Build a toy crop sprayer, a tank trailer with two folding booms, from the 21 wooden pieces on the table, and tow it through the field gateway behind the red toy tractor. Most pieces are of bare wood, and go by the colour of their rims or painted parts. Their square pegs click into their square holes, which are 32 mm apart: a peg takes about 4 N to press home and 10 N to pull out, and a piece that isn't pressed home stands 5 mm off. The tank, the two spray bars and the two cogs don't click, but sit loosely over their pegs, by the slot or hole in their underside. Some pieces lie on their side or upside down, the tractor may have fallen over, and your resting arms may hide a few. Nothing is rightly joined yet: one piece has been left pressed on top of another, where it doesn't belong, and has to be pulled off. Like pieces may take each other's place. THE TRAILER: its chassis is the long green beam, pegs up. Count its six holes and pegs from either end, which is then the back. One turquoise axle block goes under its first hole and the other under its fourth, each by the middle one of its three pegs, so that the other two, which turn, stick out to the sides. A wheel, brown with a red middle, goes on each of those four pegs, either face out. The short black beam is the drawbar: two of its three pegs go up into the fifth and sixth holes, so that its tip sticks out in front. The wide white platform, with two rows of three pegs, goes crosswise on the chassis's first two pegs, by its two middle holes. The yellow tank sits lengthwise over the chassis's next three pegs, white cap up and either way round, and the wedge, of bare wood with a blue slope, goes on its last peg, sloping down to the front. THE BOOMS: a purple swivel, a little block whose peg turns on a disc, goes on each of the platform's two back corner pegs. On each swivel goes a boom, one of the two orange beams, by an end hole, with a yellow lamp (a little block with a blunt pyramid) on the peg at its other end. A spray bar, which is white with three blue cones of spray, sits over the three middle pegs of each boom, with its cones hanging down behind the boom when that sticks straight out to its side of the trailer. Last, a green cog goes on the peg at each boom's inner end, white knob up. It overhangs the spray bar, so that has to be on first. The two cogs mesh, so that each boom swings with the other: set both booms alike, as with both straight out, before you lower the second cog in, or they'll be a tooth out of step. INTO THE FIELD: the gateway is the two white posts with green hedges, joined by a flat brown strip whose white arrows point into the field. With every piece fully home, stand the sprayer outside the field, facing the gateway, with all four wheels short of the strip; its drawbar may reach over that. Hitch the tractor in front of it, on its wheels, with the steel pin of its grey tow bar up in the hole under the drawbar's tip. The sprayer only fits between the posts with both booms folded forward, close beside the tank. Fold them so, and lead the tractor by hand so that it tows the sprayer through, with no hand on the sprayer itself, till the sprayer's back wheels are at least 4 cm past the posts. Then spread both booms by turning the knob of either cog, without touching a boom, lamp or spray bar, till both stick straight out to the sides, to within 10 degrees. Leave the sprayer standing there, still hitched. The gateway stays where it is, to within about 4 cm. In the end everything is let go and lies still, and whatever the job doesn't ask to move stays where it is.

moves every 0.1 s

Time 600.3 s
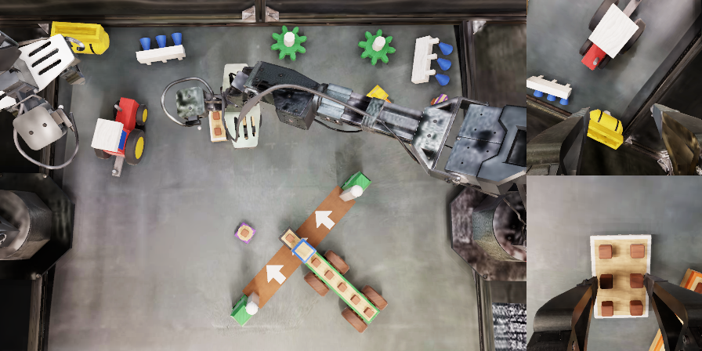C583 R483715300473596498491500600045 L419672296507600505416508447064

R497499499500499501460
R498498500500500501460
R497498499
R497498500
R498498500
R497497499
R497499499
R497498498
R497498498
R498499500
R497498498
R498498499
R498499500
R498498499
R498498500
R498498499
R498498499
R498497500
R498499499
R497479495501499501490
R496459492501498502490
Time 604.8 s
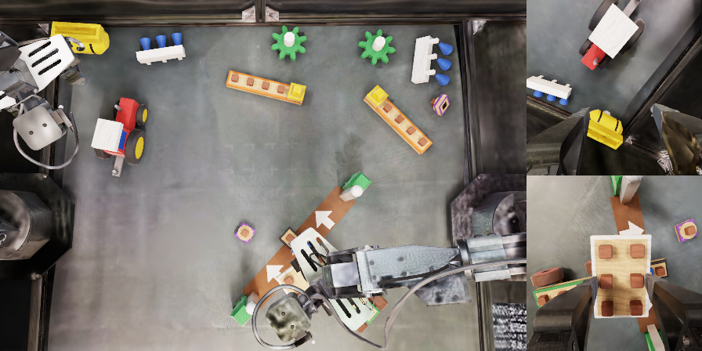C583 R518688225477596484443500582045 L419672296506600505416508447064

R535503476500493500490
R535504478500492500490
R535506480500492500490
R532506483500493500490
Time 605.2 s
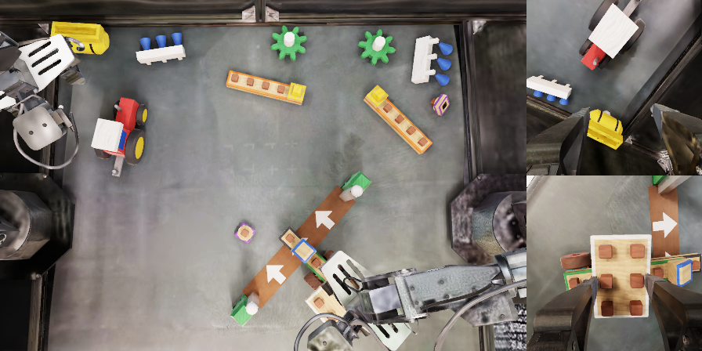C583 R529689219478596483436499577045 L419672296506600505416508447064

R529505485500494500490
R524506489500495500490
R516505493
R511509496
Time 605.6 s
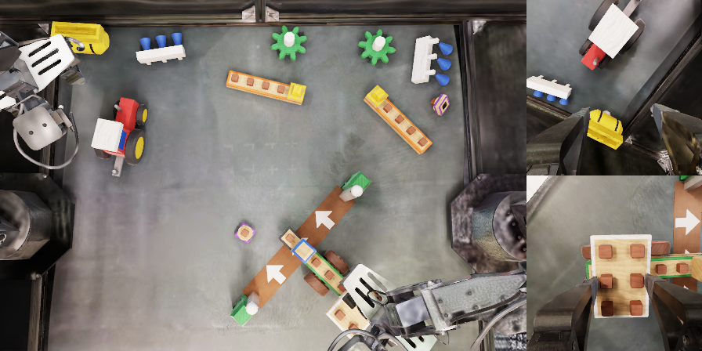C583 R537690214479596481431499572045 L419672296506600505416508447064

R510511497500499499490
R509511497
R508511497500499499490
R507510497500498499490
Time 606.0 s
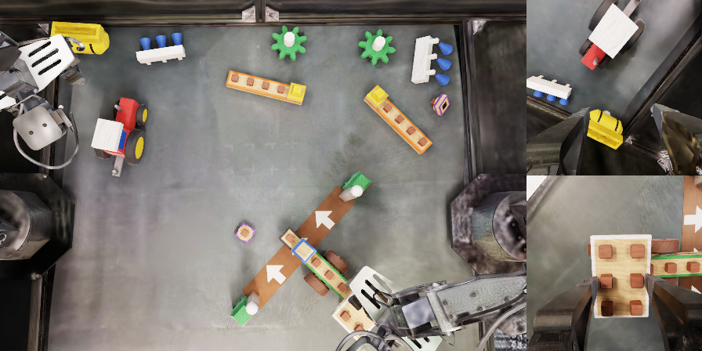C583 R540692213479596481430499571045 L419672296506600505416508447064

R507509497
R507510498
R506510498
R504507498
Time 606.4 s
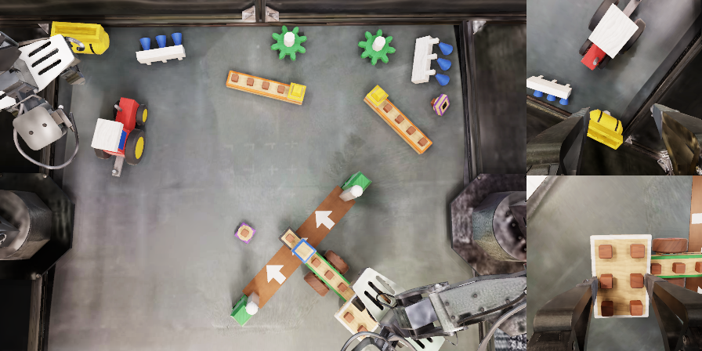C583 R542694212480596480429499570045 L419672296506600505416508447064

R502504499
R502504501
R501504500
R501505501
R501504501
R502504501
R501504500
R501503500
R501503500
R500502499
R501503500
R501503500
R501506500501499499490
R500508501502499498490
